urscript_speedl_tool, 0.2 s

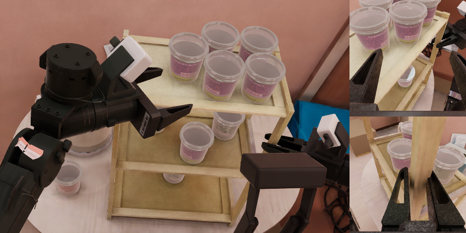R 266 629 507, -88 13 47, 47 0 88, 21. L 57 476 467, 81 18 56, 57 1 -82, 81. Camera 954, 10 75 66, 99 -13 0

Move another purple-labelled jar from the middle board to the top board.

speedl(in_tool([0.000, 0.000, 0.000, 0.00, 0.00, 0.00]), a=5) # right
rq_move(224) # right
speedl(in_tool([-0.116, 0.072, -0.019, 0.26, 0.00, -0.04]), a=5) # left
rq_move(32) # left
